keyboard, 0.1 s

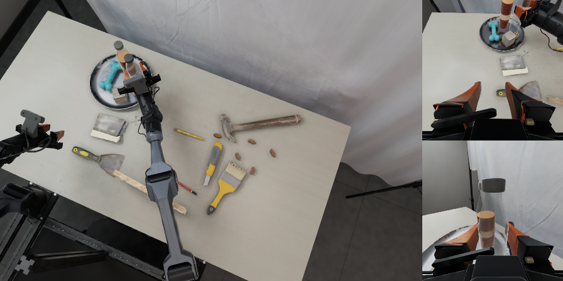R -293 1126 630, -37 4 93, 93 -1 37, 53. L -540 1080 367, 25 80 55, 91 -1 -40, 50. Camera 1242, 0 96 29, 100 0 0

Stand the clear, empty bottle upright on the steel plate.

R> z25
